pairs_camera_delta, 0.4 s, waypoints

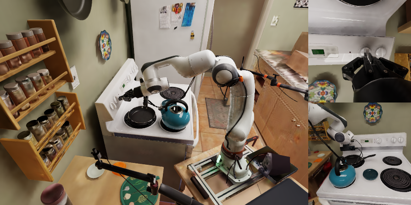R -229 -29 1164, -93 29 25, -5 56 -83, 14. Camera 847, 0 -82 -58

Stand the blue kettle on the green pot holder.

position x=+90 y=-17 z=-21 rotation rx=-0.8 ry=-1.7 rz=-9.7 grip=-2
